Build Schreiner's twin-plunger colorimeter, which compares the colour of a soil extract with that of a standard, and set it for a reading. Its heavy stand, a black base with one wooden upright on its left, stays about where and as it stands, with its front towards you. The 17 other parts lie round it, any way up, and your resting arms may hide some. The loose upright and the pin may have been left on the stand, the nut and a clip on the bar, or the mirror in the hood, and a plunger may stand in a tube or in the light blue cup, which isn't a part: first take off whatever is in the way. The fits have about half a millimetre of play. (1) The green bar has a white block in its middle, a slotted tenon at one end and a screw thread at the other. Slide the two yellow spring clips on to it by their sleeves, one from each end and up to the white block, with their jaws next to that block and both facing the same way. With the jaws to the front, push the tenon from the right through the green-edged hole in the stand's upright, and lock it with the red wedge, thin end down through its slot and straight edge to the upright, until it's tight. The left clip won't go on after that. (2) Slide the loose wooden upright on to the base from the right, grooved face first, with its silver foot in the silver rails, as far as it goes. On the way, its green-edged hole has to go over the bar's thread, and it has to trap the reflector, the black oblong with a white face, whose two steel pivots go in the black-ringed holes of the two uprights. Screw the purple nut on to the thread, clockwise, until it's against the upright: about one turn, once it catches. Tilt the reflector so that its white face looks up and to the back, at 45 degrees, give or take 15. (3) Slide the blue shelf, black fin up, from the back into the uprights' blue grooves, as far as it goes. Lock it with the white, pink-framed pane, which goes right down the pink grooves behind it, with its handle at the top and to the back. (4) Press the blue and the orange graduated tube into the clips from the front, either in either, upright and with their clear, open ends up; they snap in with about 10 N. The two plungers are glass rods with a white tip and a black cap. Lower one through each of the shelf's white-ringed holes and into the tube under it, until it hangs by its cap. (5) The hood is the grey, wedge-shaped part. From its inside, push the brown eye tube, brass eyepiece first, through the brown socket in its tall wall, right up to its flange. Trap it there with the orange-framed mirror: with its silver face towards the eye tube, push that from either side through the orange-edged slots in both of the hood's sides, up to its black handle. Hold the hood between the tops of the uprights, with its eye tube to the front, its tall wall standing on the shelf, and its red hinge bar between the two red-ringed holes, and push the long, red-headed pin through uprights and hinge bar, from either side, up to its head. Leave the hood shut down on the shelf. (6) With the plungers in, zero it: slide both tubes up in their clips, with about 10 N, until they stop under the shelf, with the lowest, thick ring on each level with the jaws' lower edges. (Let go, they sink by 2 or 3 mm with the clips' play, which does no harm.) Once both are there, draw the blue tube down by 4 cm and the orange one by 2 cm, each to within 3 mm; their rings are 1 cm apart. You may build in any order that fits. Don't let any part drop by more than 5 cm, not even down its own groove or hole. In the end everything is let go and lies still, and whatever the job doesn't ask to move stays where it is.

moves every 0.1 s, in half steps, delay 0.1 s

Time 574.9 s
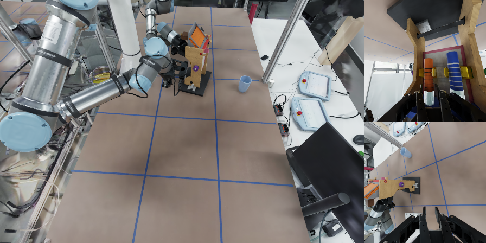C555 R489666432512589543475545414029 L524689516571526435567500574036

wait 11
L489496511
L478492521
L457484538
L442480555
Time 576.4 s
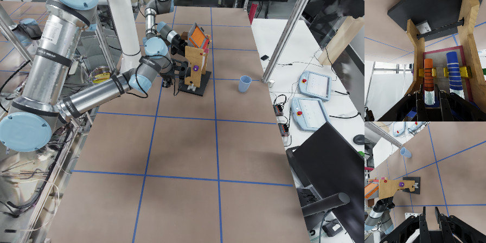C555 R489666432512589543475545414029 L523689517571526435568500574036

L436486568
L436492577
L452524596
L466552612
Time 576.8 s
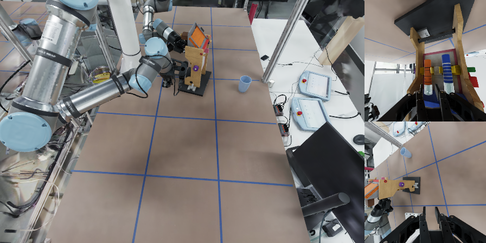C555 R489666432512589543475545414029 L516687524571526435567500574036

L475572623
L480582630
L488578617
L494572599
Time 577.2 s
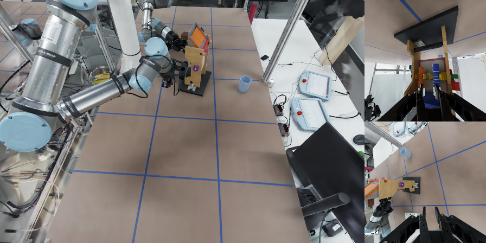C555 R489666432512589543475545414029 L513694538571526435568500574036

L515560554
L533550517
L543538490
L548528475
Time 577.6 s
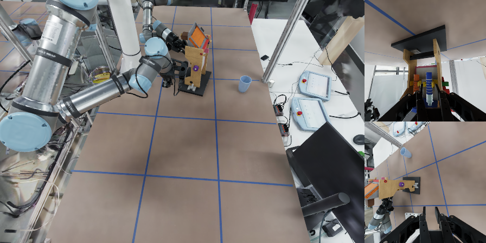C555 R489666432512589543475545414029 L513702546571526435568500574036

L538518477
L526510483
L516504492
L509502496
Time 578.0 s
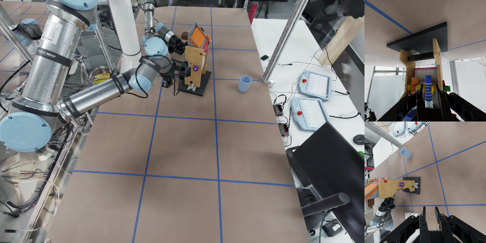C555 R489666432512589543475545414029 L517705543571526435568500574036

L506500500
L504500500
L504500500
hold
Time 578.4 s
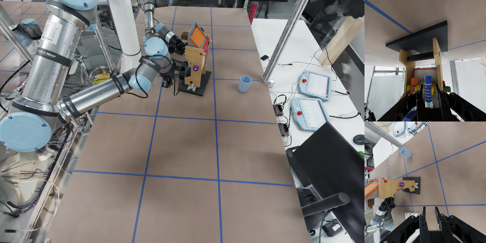C555 R489666432512589543475545414029 L518705543571526435568500574036

hold
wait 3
L506502493
L513506489
L528512474
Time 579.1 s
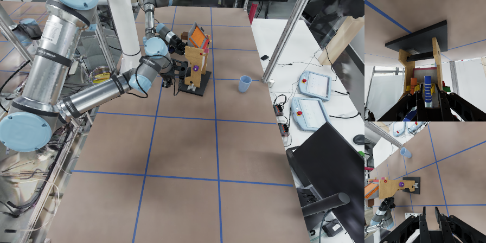C555 R489666432512589543475545414029 L519705542571526435567499574036

L541518462
L549522455
L555522448
L550520452
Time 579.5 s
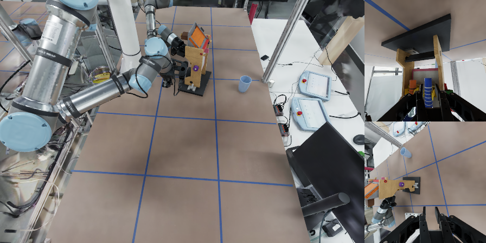C555 R489666432512589543475545414029 L523707539571526435568499574036

L546516458
L538514466
L531512471
L522508480
